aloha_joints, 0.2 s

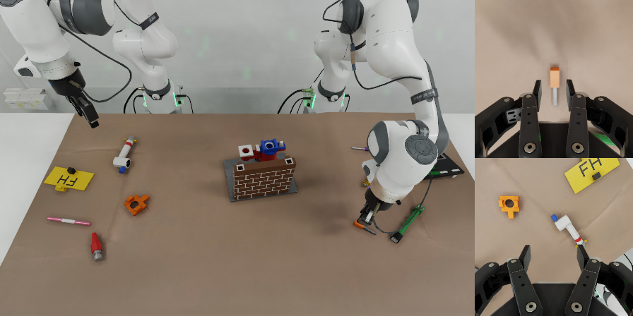R joints -3 -14 -4 -116 -1 102 39, 481 -463 296, 0 -1 -100, -70 -72 1, 66. L joints -18 28 11 -95 -7 123 123, 674 359 64, -1 0 -100, -83 55 1, 34. Camera 1058 -40 876, -60 1 -80, 0 100 1
[-0.311, 0.488, 0.195, -1.655, -0.122, 2.142, 2.150, 0.39, -0.061, -0.251, -0.067, -2.027, -0.016, 1.778, 0.678, 0.75]

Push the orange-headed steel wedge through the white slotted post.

[-0.295, 0.506, 0.183, -1.642, -0.106, 2.142, 2.145, 0.39, -0.061, -0.251, -0.067, -2.027, -0.016, 1.778, 0.678, 0.75]
